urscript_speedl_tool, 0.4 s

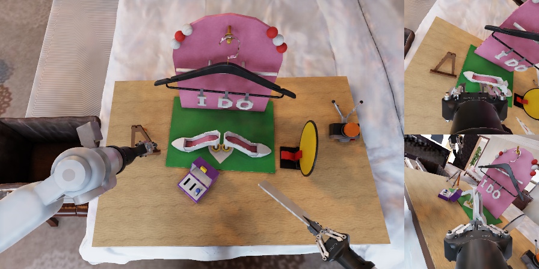R 273 848 113, -56 35 75, 58 -48 66, 4. L -172 767 305, 28 82 50, 89 -42 20, 39. Camera 1077, -2 91 41, 100 2 0

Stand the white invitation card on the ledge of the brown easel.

speedl(in_tool([0.085, -0.004, 0.079, 0.32, 0.29, 0.33]), a=5) # right
rq_move(255) # right
speedl(in_tool([0.000, 0.000, 0.000, 0.00, 0.00, 0.00]), a=5) # left
rq_move(155) # left
